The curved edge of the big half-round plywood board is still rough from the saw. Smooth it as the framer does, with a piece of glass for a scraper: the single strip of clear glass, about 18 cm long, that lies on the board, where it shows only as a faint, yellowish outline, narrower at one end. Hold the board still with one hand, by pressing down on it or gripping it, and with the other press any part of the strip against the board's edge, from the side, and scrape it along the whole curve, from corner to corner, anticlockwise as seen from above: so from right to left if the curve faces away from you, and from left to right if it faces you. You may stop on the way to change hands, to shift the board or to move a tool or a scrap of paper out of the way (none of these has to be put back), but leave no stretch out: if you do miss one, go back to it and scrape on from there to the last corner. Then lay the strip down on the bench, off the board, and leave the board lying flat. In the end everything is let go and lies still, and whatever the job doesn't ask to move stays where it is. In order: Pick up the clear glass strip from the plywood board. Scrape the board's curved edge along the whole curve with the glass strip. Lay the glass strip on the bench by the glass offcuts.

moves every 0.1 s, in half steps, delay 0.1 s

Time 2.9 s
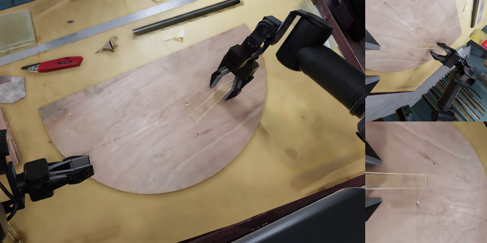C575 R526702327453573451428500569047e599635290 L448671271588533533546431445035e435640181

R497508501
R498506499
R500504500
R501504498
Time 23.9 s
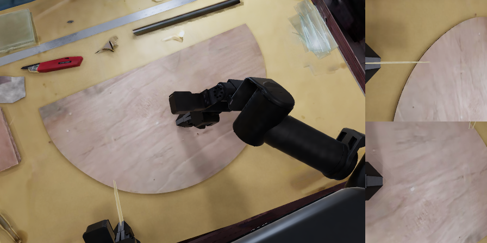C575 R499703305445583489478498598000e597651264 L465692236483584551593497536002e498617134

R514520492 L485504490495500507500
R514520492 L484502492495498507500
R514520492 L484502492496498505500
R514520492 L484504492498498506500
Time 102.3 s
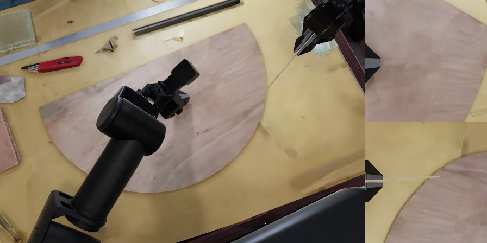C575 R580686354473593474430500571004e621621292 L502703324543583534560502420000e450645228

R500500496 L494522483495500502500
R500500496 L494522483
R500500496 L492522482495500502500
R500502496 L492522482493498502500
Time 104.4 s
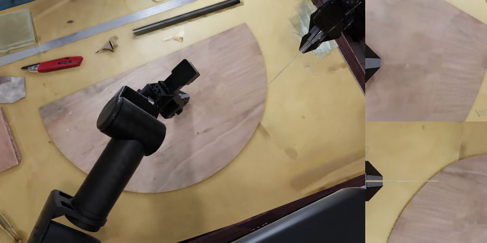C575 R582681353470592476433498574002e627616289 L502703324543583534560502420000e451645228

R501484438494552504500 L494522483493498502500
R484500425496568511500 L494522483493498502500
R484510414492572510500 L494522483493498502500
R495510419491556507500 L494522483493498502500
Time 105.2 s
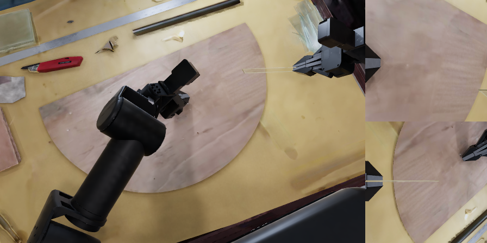C575 R574677333447584512516496599002e647574280 L502703324543583534560502420000e450645228

R481510417495574509500 L493522484493498502500
R476512420495574507500 L493522484493498502500
R471516420497574503500 L494522483493498502500
R466520416497576503500 L494522483495498502500
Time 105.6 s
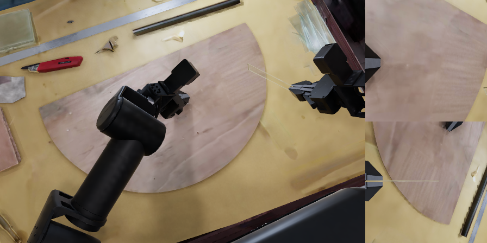C575 R571679320459582541568498573002e647571278 L502703324543583534560502420000e451645228

R464518415496576505500 L492522482495498502500
R463522413493576506500 L494522483493498502500
R462522416495576507500 L494522483493500502500
R464526426495568507500 L494522483493500502500
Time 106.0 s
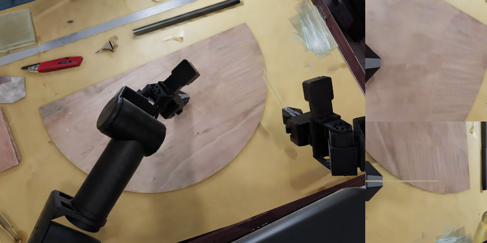C575 R566682306488581558597497524002e649597271 L502703324543583535560502420000e451645228

R469530432495560507500 L492522482492500503500
R481528460499536504500e460600420 L492522482492498503500
R486526475497516503500e478552442 L493522484493498502500
R500514494499508502500 L493522484493498502500
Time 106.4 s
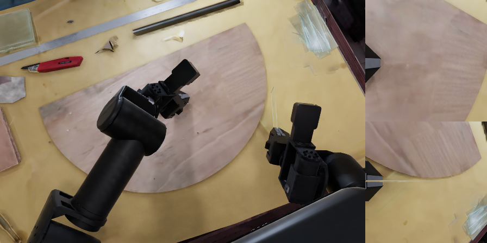C575 R561687295506581558599500489002e642625256 L502703324543584534560502420000e451645229

R499506497 L494522483493498502500
L494522483495498502500
L494522483495500502500
L494522483493500502500
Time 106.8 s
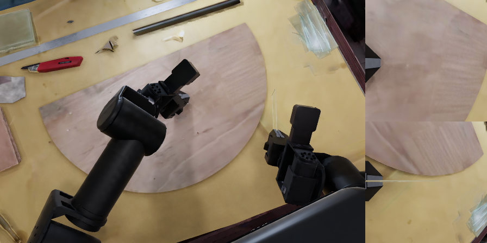C575 R561688294507582557599501487002e641627253 L502703324543584534560502420000e451645228

L493522484493498502500
L493522484493498502500
L494522483493498502500
L494522483495498502500
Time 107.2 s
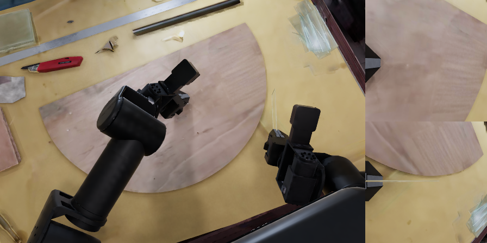C575 R561688294507582557599501487002e641627253 L502703324543584534560502420000e451645228

L491522484495498502500
L494522483493500502500
L494522483493500502500
L491522484493498502500
L491522484493498502500
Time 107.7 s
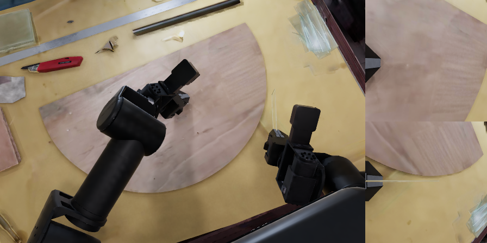C575 R561688294507582557599501487002e641627253 L502703324543583534560502420000e451645228

L494522483493498502500
R500504500 L494522483495498502500
R500510500 L493522484495498502500
R498518499 L494522483493500502500
R496524499 L494522483493500502500
R494522498e490516475 L491522484492500503500
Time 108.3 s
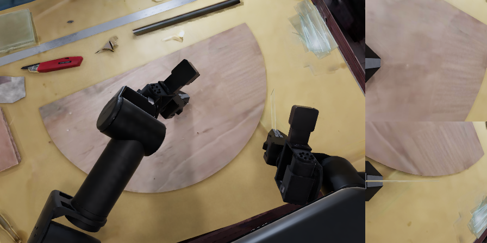C575 R561690295507581558599501487002e640628252 L502703324543583534560502420000e451645228

R494520500e489518472 L491522484492498503500
R492514499 L493522484495498502500
R489510500 L494522483495498502500
R487506501 L494522483495498502500
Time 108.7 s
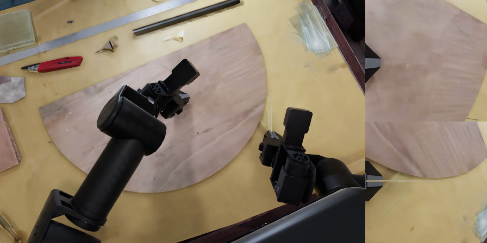C575 R559694295506581558599501487002e638631248 L502703324543584534560502420000e450645229

R485504501 L494522483493498502500e489496500
R487502499e488516476 L492522482493500502500e489494500
R490500498e489514472 L491522484494500504500
R494500500 L493522484495500502500
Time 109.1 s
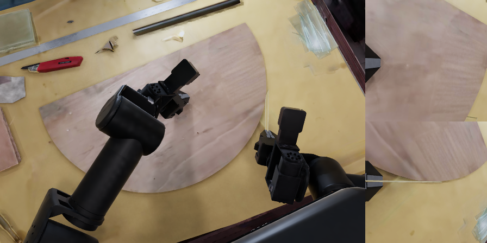C575 R557694295507581558599501487002e636633246 L502703324543583534560502420000e449644229

R496500499 L494522483495500502500
L492522482494498504500
L491522484492498503500
L494522483493498502500
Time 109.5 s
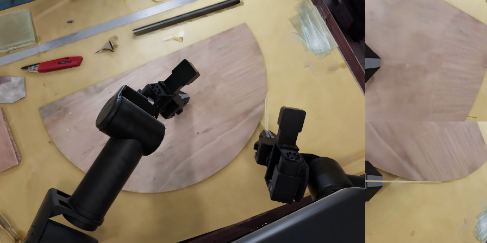C575 R557694295507581558599501486002e635634245 L502703324543584534560502420000e449644229

L493522484493500502500
L491522484493500502500
L491522484495498502500
L493522484495498502500
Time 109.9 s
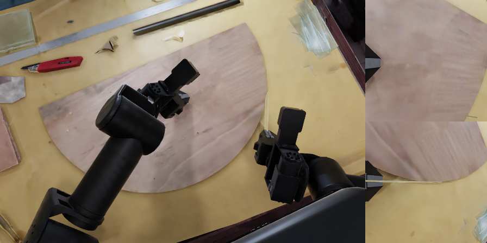C575 R557694295507581558599501487002e635634245 L502703324543584534560501420000e449644229

L494522483495498502500
L492522482493498502500
L491522484493498502500
L491522484493498502500
R503500508498496499500 L494522483493498502500
R507500516498492499500 L494522483495498502500
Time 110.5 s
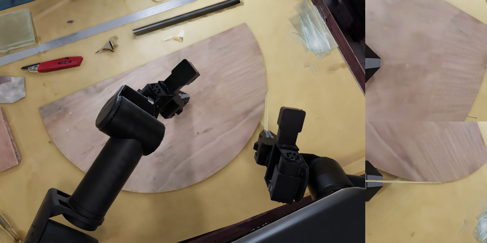C575 R556694295506582557599501487003e636633245 L502703324543583534560502420000e449644229

R516498536501488498500 L491522484495498502500
R523498550503486499500 L492522482493500502500
R528494567503484499500e528460532 L494522483493500502500
R529494574501482498500e527456536 L493522484492498503500
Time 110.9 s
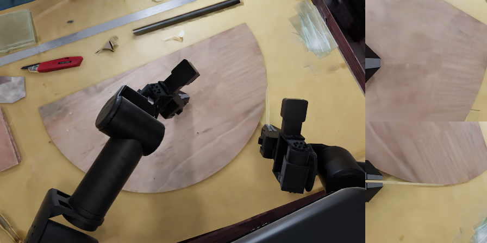C575 R559695301500583555600501498004e640628251 L502703324543583534560502420000e449644229

R531494581503482499500 L493522484492498503500
R530494583503480499500 L494522483495500502500
R526494581501480498500 L494522483
R525492585503480497500 L494522483495500502500
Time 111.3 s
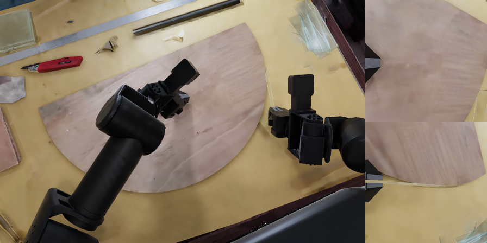C575 R564695314491585553599502513004e645619260 L501703324543584534560502420000e449644229

R520492587503482497500 L494522483493498502500
R519492585503482499500 L494522483493498502500
R513490587503480499500 L494522483493498502500
R512490586501480498500 L494522483493500502500
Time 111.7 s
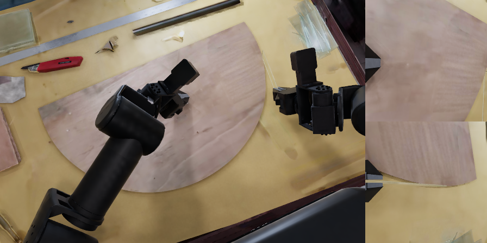C575 R567696328484585550596501528004e645612268 L501703324543584534560502420000e449644229

R504490588500482500500 L494522483493500502500
R503490585503482499500 L494522483493498502500
R498492583503482499500 L494522483495498502500
R494492581500482500500e466526532 L494522483495498502500
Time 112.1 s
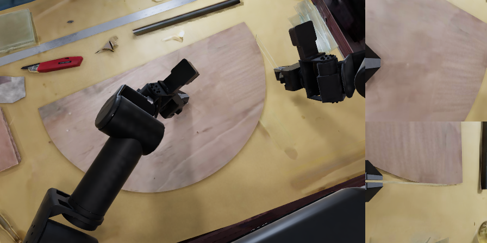C575 R568695343478586546590501543003e642612274 L501703324543584534560502420000e449644229

R489494573500484500500 L496522481493500502500
R488496564502486501500 L496522481493500502500
R488496547502490501500 L494522483493500502500
R491498533501494503500 L494522483493500502500
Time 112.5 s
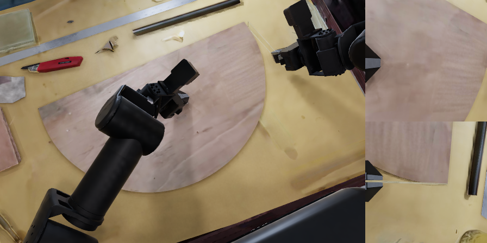C575 R567695356473587542584500554003e636616280 L501703324543583534560502420000e449644229

R493498519 L496522483493498502500
R495498507 L496522483495498502500
R497498503 L496522483495498502500
R497498503 L495522481493500502500
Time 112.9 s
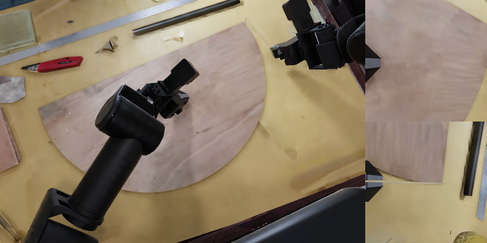C575 R566695359471586541583501556003e635616282 L501703324543583534560502420000e449644229

R497498503 L495522481493500502500
R497498503 L494522483493500502500
R497498503 L496522483493500502500
R497498503 L496522483495500502500
L494522483495498502500
L495522481495498502500
L496522481493498502500
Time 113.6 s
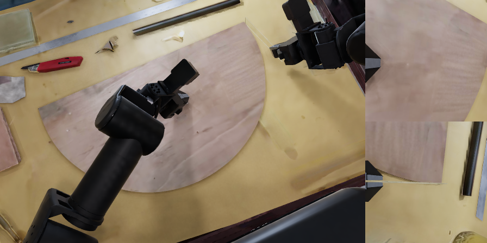C575 R566695359471586542583501556003e634617282 L501703324543583535560502420000e449644229

L494522483493500502500
L494522483493500502500
L494522483493500502500
L494522483492500503500
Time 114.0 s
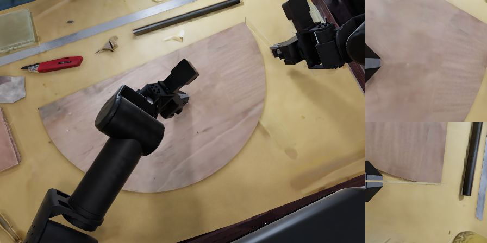C575 R566695359471586542583501556003e634617282 L501703324543583535560502420000e449644229

L494522483492498503500
L496522483493498502500
L494522483495500502500
L494522483495500502500
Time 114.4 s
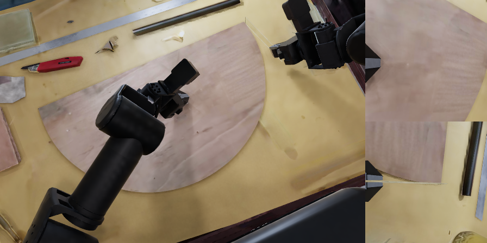C575 R566695359471586542583501556003e634617282 L501703324543584534560502420000e449644229

R499500504 L495522481493498502500
R496500509500498500500 L494522483493498502500
R495498519499494497500 L494522483493498502500
R492498527498490499500 L494522483493498502500
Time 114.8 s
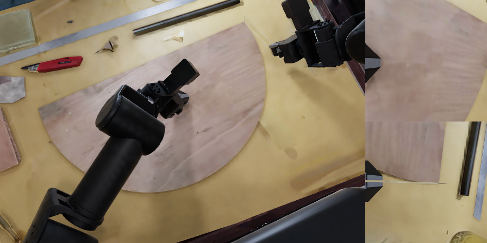C575 R566695361471586542582501557003e633617283 L501703324543584534560502420000e449644229

R488486530500490500500 L494522483493500502500
R492476527500492500500 L496522483493500502500
R510464523500502504500 L494514483493498502500
R518454515498510510500 L494506483495498502500
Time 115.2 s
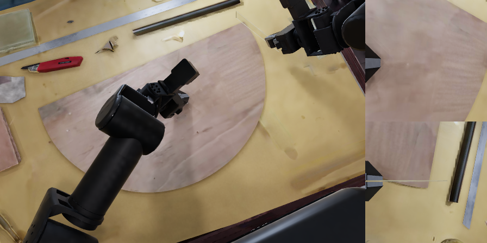C575 R562691365466586538578503562002e631616286 L501703324543584534560502420000e449644229

R536478512494524528500 L489480479495500502540
R545506511491536546500 L482456480496500500540
R559542502486542546500 L468432483500500500540
R556552498485540544500e515534444 L454422480502500501540
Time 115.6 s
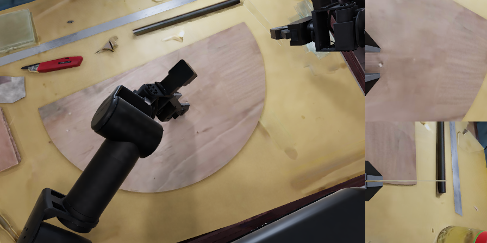C575 R565687367451576542584529546002e636615281 L499698319542585531561499420035e446643228

R542562497489526528500e498542461 L447422475502500501540
R529566496494516515500 L447422475502500501540
R518546498498506506500 L447424475502500501538
R514536497 L449426476502500501525
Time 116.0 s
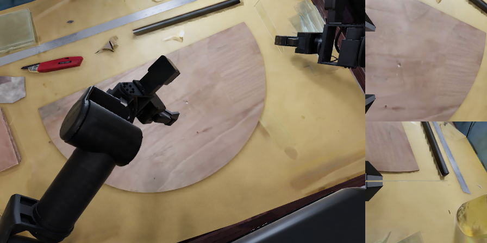C575 R570697367443568546582548531002e636622275 L489683314542585531560499420088e436638224

R510520502 L462446483502500501512
R508510501 L474464490
R510504502 L490484494
R511504500 L496494499
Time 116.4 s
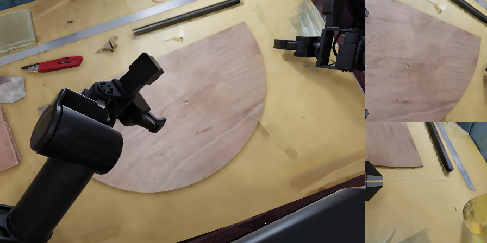C575 R570700367443568546582549531002e635623274 L482674310542585532560500420107e430634222

R511504500 L500498500
R511506500
R510504502
R510504502
R511506500
R511506500
R511506500
R511506500
R509506499
R509506499
R509504499
R509504499
R507504498
R507504498
R508504501
R508502501
R506502500
R506502500
R506502500
R506502500
R506502500499502497540
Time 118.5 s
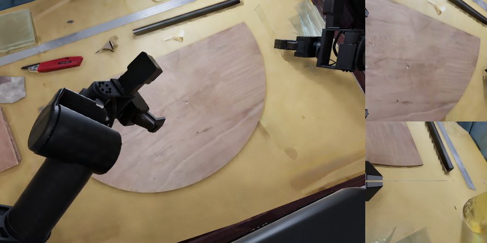C575 R571700367443568546582548531002e635623274 L482673310542585532560500420107e430634222

R506502500499502497540
R503500499501500498540
R502500501500500500537
R504500501500500500525
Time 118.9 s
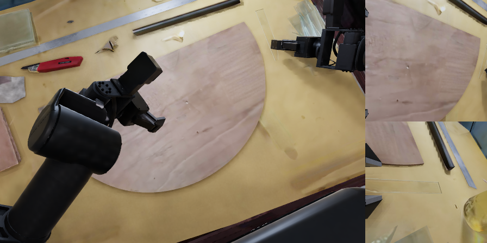C575 R571700367444569546583548530047e635623274 L482673310542585532560500420107e430634222

R504500501500500500513
hold
hold
hold
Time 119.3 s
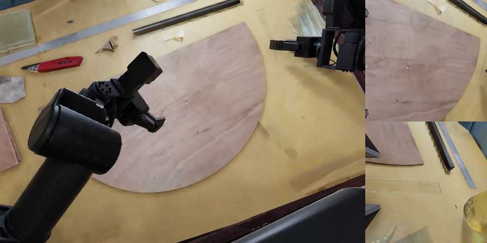C575 R571700367444569546583548530066e635623274 L482673310542585532560500420107e430634222

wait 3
R502488501
R502478501
R503456499501500498540
R502442494500500500540
R510424491502500501530
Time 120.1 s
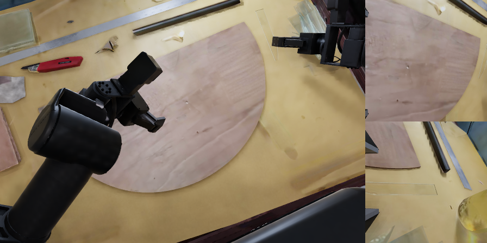C575 R572694367444569546583548530085e638619274 L482673310542585532560500420107e430634222

R518420486501500498512
R522420483
R523422479e537440482
R520446482e525458484
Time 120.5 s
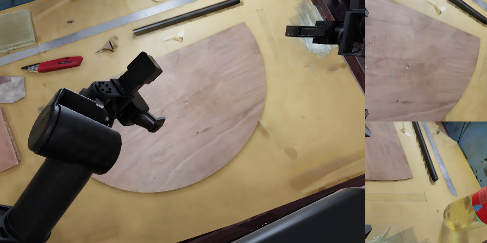C575 R575677365444568547583547530107e645609272 L482673310542585532560500420107e430634222

R513468488
R505490491
R501498496
hold
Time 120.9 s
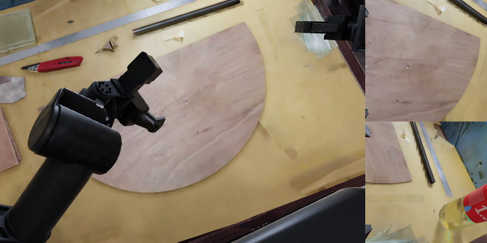C575 R577671363444569547583547530107e648603270 L482673310542585532560500420107e430634222

hold
hold
hold
hold
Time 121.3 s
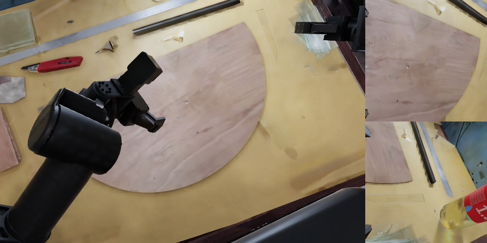C575 R577671363444569546583547530107e648603270 L482673310542585532560500420107e430634222

hold
hold
hold
hold
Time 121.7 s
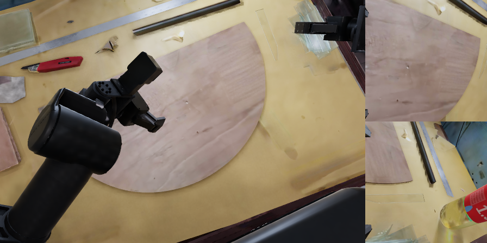C575 R577671362444569546583547530107e648603270 L482673310542585532560500420107e430634222

hold
hold
hold
hold
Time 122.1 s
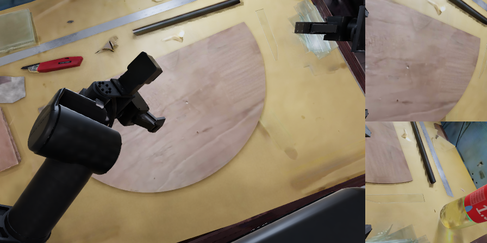C575 R577671362444569546583547530107e648603270 L482673310542585532560500420107e430634222

done
